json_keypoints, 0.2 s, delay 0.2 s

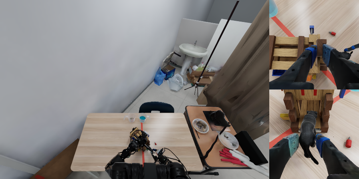R 233 -84 70, 66 66 -36, 71 -70 1, 25. L 296 -16 190, 53 -51 -67, -69 -72 0, 8. Camera -109 75 1221, 70 2 -71, 3 -100 1
{"right": {"points": [153.5, -163.6, 112.4, 216.7, -68.3, 69.4, 248.9, -100.2, 70.0]}, "left": {"points": [232.2, 45.3, 270.6, 286.7, -25.9, 189.7, 305.8, -5.9, 189.7]}}

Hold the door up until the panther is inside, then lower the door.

{"right": {"points": [153.5, -163.6, 112.4, 225.7, -77.2, 69.7, 239.9, -91.3, 70.0]}, "left": {"points": [232.9, 45.8, 289.6, 290.6, -23.1, 209.5, 304.4, -8.6, 209.5]}}
